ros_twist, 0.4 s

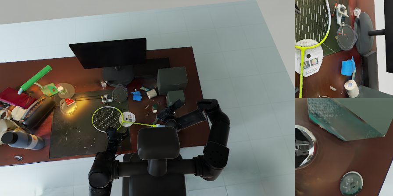R 353 -158 73, 23 -37 -90, -85 -53 0, 12. L 254 221 131, 81 -13 -57, -15 -99 2, 107. Camera 28 37 1344, 33 -1 -94, -4 -100 0

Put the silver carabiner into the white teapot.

right_twist: {linear: {x: -0.002, y: 0.000, z: -0.028}, angular: {x: 0.00, y: 0.00, z: 0.00}}
right_gripper: {position: 0.000}
left_twist: {linear: {x: 0.000, y: 0.000, z: 0.000}, angular: {x: 0.00, y: 0.00, z: 0.00}}
left_gripper: {position: 0.107}
